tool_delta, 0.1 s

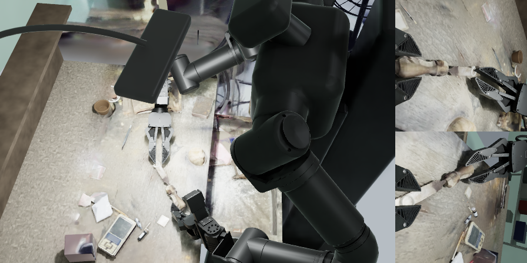R -125 1147 663, 0 45 -89, -99 -10 -5, 21. L -46 1150 508, -44 57 69, 84 0 54, 32. Camera 1174, 1 83 56, 100 -1 0

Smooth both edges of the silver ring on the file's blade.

R508487516502500500479 L500500500500500500468
